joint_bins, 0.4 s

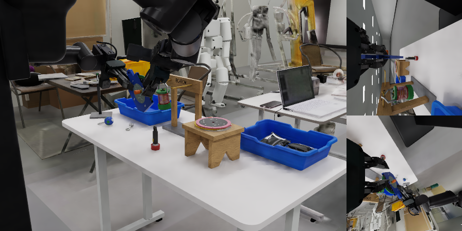R joints -20 -64 52 -113 27 -24 30, 311 -72 259, 14 76 -64, 49 51 71, 41. L joints -2 21 -5 -93 176 -1 83, 364 88 237, 2 -91 -41, 100 2 -1, 12. Camera -436 -1059 540, 64 71 -30, 75 -67 -1

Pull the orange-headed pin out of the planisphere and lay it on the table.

118 134 129 114 177 121 125 99 128 128 128 128 127 127 129 0
